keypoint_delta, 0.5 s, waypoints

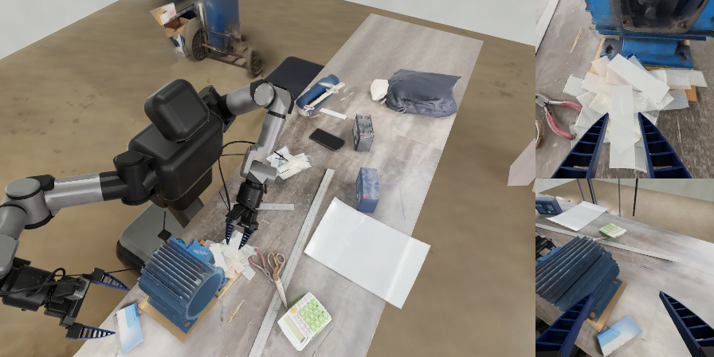R -383 864 267, 81 59 -6, -6 -1 -100, 102. L -118 1082 570, -31 69 -65, -90 0 43, 44. Camera 1104, 0 78 63, 100 0 0

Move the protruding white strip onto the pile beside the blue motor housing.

L505474504494502505506502499
